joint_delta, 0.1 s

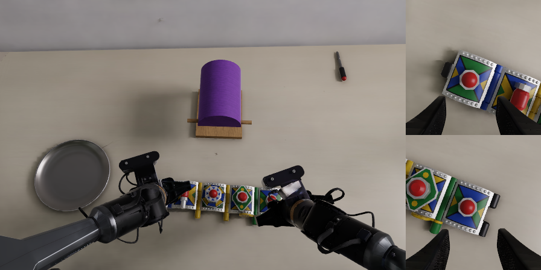R joints 40 73 -31 -21 37 45, 195 -162 109, 36 8 -93, 28 -96 2, 46. L joints -52 89 -45 26 46 -86, 225 133 101, 35 10 -93, 29 -96 0, 47. Camera 10 -1 872, 43 3 -90, 1 -100 -3

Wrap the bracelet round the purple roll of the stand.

R501529505480465516501 L489508505515501462501
